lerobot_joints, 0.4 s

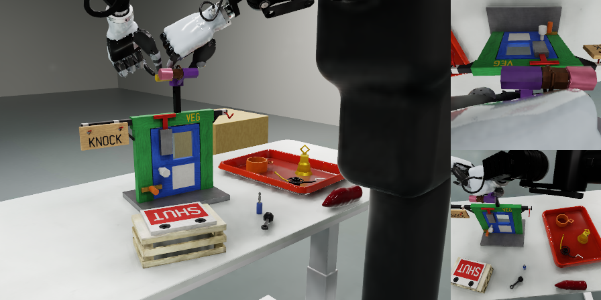R joints 106 0 -11 62 -116 12 13, 485 111 316, 34 -1 -94, 13 99 4, 11, tips -29 109 192, -38 154 214, -42 112 160, -63 117 152, -84 123 145. L joints -88 32 -10 -51 46 -42 16, 528 152 326, -27 -67 -69, 96 -13 -25, 35, tips 22 115 189, 23 187 198, 32 129 148, 54 134 141, 75 138 136. Camera -334 658 391, 74 -62 -25, -64 -77 0
{"right_j1.pos": 106.3, "right_j2.pos": 0.4, "right_j3.pos": -10.6, "right_j4.pos": 61.8, "right_j5.pos": -115.7, "right_j6.pos": 12.1, "right_j7.pos": 12.6, "right_grip.pos": 12, "right_thumb_x.pos": -29.0, "right_thumb_y.pos": 109.0, "right_thumb_z.pos": 191.6, "right_index_x.pos": -37.6, "right_index_y.pos": 153.7, "right_index_z.pos": 213.9, "right_middle_x.pos": -42.2, "right_middle_y.pos": 112.4, "right_middle_z.pos": 160.4, "right_ring_x.pos": -63.0, "right_ring_y.pos": 117.2, "right_ring_z.pos": 152.1, "right_little_x.pos": -83.8, "right_little_y.pos": 122.6, "right_little_z.pos": 145.1, "left_j1.pos": -87.6, "left_j2.pos": 32.2, "left_j3.pos": -10.0, "left_j4.pos": -51.2, "left_j5.pos": 46.5, "left_j6.pos": -41.7, "left_j7.pos": 15.7, "left_grip.pos": 38, "left_thumb_x.pos": 22.1, "left_thumb_y.pos": 115.2, "left_thumb_z.pos": 188.7, "left_index_x.pos": 23.4, "left_index_y.pos": 186.5, "left_index_z.pos": 198.0, "left_middle_x.pos": 32.2, "left_middle_y.pos": 129.2, "left_middle_z.pos": 147.6, "left_ring_x.pos": 53.9, "left_ring_y.pos": 133.9, "left_ring_z.pos": 141.5, "left_little_x.pos": 75.3, "left_little_y.pos": 137.8, "left_little_z.pos": 135.7}

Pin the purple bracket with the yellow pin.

{"right_j1.pos": 106.3, "right_j2.pos": 0.4, "right_j3.pos": -10.6, "right_j4.pos": 61.8, "right_j5.pos": -115.7, "right_j6.pos": 12.1, "right_j7.pos": 12.6, "right_grip.pos": 0, "right_thumb_x.pos": -29.0, "right_thumb_y.pos": 108.9, "right_thumb_z.pos": 191.6, "right_index_x.pos": -37.6, "right_index_y.pos": 153.7, "right_index_z.pos": 213.9, "right_middle_x.pos": -42.2, "right_middle_y.pos": 112.4, "right_middle_z.pos": 160.4, "right_ring_x.pos": -63.0, "right_ring_y.pos": 117.2, "right_ring_z.pos": 152.1, "right_little_x.pos": -83.8, "right_little_y.pos": 122.6, "right_little_z.pos": 145.1, "left_j1.pos": -86.7, "left_j2.pos": 32.2, "left_j3.pos": -10.0, "left_j4.pos": -53.0, "left_j5.pos": 46.0, "left_j6.pos": -40.0, "left_j7.pos": 16.7, "left_grip.pos": 36, "left_thumb_x.pos": 22.1, "left_thumb_y.pos": 115.1, "left_thumb_z.pos": 188.7, "left_index_x.pos": 23.4, "left_index_y.pos": 186.6, "left_index_z.pos": 198.0, "left_middle_x.pos": 32.2, "left_middle_y.pos": 129.2, "left_middle_z.pos": 147.6, "left_ring_x.pos": 53.9, "left_ring_y.pos": 133.9, "left_ring_z.pos": 141.5, "left_little_x.pos": 75.3, "left_little_y.pos": 137.8, "left_little_z.pos": 135.7}
